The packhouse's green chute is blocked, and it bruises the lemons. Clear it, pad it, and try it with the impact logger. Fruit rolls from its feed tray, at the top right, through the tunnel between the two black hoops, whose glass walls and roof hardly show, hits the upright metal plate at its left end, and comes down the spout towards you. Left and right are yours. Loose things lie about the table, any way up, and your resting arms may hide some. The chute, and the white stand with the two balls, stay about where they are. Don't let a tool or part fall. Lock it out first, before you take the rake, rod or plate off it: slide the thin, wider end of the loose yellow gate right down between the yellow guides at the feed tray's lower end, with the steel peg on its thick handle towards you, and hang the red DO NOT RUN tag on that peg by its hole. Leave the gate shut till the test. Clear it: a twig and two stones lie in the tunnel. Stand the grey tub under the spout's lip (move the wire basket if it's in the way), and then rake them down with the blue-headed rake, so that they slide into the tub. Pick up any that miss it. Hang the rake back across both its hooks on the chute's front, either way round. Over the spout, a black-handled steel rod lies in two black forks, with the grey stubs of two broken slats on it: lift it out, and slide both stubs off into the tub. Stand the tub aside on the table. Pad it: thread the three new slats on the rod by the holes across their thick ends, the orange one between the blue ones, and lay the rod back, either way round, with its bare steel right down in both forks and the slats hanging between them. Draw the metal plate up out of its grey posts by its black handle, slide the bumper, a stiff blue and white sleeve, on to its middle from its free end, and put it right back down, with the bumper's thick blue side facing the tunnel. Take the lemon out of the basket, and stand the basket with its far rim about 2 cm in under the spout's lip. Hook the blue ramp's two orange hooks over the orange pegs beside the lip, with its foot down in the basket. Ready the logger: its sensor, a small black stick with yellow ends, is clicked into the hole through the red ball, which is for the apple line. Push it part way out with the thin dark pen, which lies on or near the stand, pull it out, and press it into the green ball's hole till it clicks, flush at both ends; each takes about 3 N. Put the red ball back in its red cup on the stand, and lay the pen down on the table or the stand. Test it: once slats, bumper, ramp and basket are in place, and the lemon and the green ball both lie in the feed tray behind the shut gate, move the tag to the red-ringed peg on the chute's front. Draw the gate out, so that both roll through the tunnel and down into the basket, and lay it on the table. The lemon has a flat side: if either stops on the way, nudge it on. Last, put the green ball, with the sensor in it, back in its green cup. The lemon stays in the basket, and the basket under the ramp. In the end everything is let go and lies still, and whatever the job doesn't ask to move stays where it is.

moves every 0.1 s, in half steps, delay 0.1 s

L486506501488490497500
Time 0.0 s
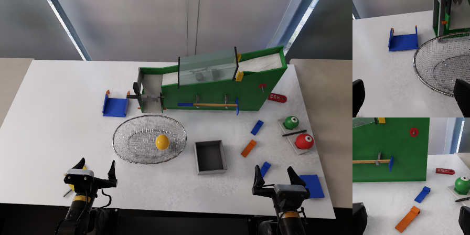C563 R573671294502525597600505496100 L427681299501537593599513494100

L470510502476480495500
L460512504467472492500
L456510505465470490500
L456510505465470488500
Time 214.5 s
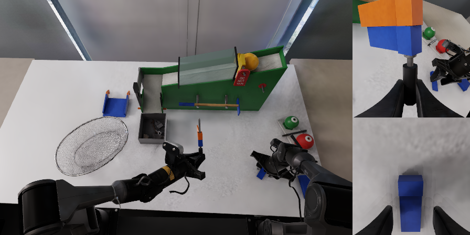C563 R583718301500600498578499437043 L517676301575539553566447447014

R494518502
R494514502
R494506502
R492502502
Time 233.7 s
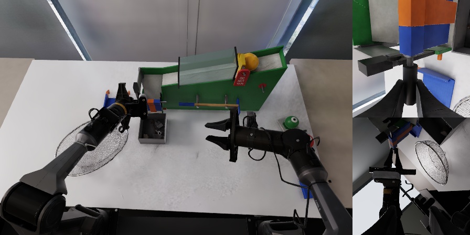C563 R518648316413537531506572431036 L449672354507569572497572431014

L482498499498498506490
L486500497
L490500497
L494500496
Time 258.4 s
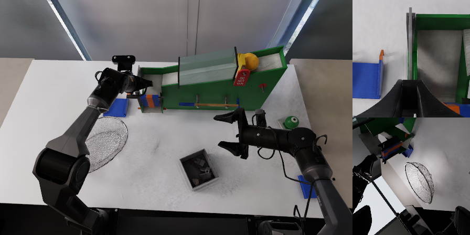C563 R531658321423552537523576440090 L456663370501583556600501497014

R570552528514498465500 L500424498
R568548526512498467500 L500424500
R574550524510496465500 L500442500
R577550521510494463500 L502464500
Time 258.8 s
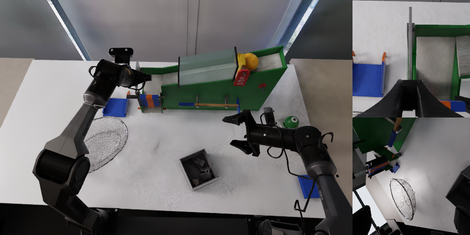C563 R541664323431561538535575444090 L456656370501583556600501497014

R575548520510494463500 L502476502
R579546513508492463500 L502478504506500500490
R583546509506492464500 L504478504506500500490
R583546507506490466500 L504478506508500500490
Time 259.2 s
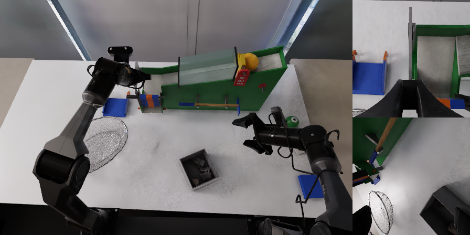C563 R553671324442571539551569449090 L456655370501583555600501497014

R584546503504488466500 L504480504506500500490
R586544501504488466500 L502484502
R586542499502488464500 L500486502
R586542495500486464500 L500492500
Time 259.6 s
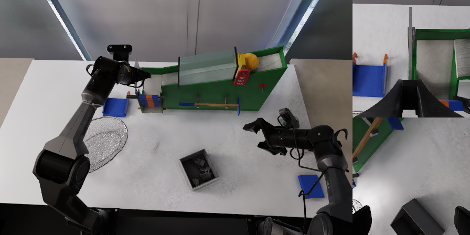C563 R565678323452580536566560454090 L456654370501582557600501497014

R588542491498484466500 L502496500
R589540487498484466500 L502496498
R589538483498482466500
R591538481496482468500
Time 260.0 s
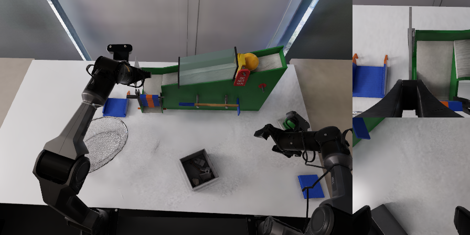C563 R578684320464588532579547460090 L456653370501582557600501497014

R591538479494480468500
R563526486497486478500
R563524482495486478500
R569526476493484476500
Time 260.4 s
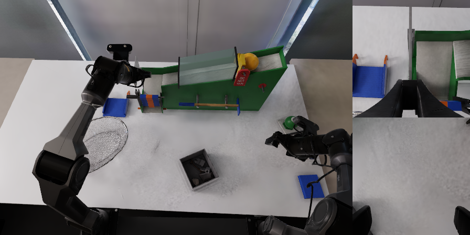C563 R590689316473593526588535467090 L456653370501582557600501497014

R582530469490480473500
R563522478493486478500
R563522476493484480500
R568522470491482481500
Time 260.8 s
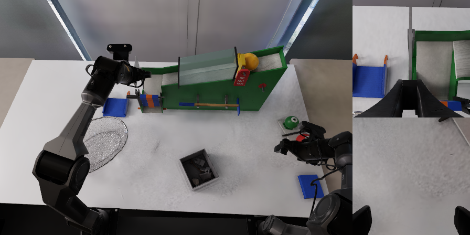C563 R598692311480596521593525473090 L456653370501582557600501497014

R580526461489478477500
R560520472491484481500
R560520468489482483500
R566520462487480483500
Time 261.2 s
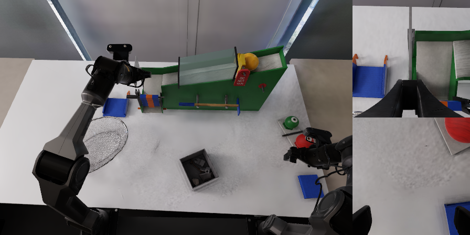C563 R608696304488598513597514483090 L456653370501582557600501497014

R569522456487478483500
R556516467489482485500
R548514471491484487500
R542512473491486488500
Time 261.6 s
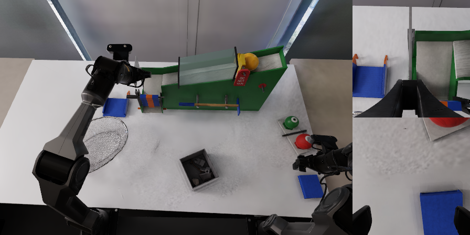C563 R615698298493600507599507491090 L456653370501582557600501497014

R540512474491488490500
R537512476492488492500
R533510482492490492500
R529508486494492494500
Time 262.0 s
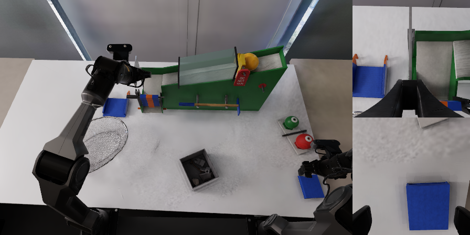C563 R619700294496600503600504497090 L456653370501582557600501497014

R527506488496494494500
R525506488496494494500
R523506489496494494500
R523506491496494494500
